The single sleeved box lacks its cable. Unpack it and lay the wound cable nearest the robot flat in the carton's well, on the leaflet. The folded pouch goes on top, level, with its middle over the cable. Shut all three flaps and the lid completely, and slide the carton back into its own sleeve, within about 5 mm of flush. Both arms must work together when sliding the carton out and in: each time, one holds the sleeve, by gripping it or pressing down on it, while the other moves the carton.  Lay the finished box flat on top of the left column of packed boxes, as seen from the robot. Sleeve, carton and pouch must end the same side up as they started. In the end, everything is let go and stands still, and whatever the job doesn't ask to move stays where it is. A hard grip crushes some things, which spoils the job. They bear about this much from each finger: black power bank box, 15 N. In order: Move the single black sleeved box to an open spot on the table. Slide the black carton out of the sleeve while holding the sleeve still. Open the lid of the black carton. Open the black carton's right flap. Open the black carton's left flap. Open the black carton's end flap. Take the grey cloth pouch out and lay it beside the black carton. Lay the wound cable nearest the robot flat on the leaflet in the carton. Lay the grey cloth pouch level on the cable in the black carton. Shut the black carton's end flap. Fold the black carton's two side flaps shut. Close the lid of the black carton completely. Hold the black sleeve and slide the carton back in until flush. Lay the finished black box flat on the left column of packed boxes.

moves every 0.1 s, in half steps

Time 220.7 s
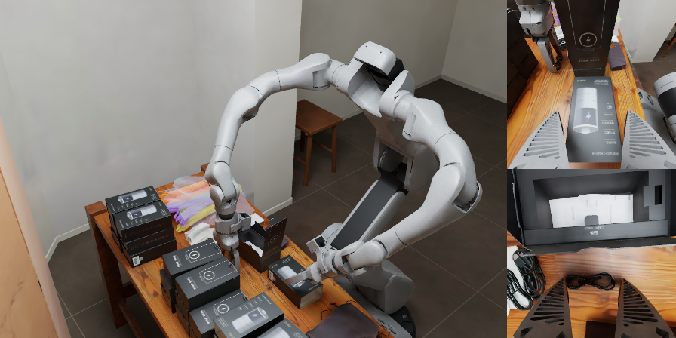C534 R472836580500600500559499420094e489707647 L534816553461575553581501559113e613679500 E500549

R498510511
R500506507500500500495
R498504506500500500495
R497504505502500501495
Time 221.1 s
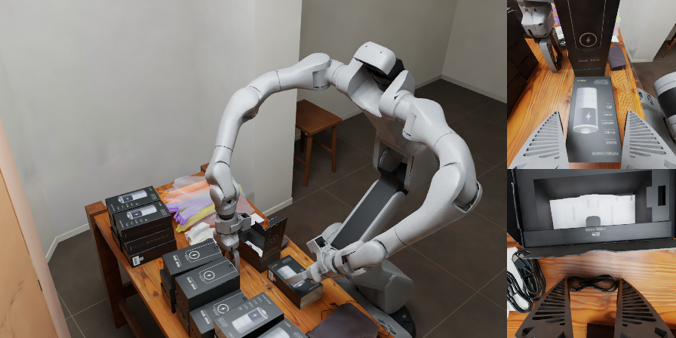C534 R472836581501600499560499420089e489707648 L534816553461575553581501559113e613679500 E500549

R497504505502500501495
R498504506502500501495
R498502506500500500495
R498502503500500500495
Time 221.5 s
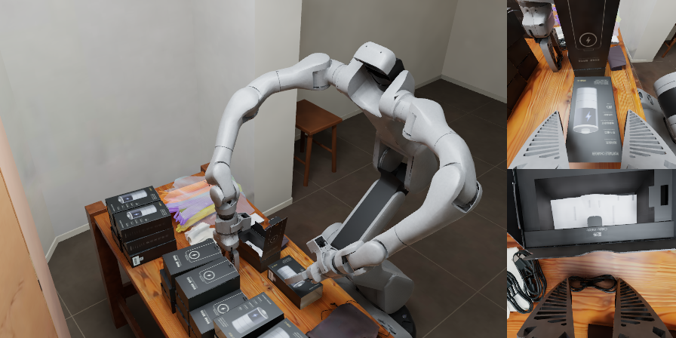C534 R472837581500600500560500420082e489707648 L534816553461575553581501559113e613679500 E500549

R499500502500500500495
R499500502500500500495
R499500502500500500495
R500500500500500500509
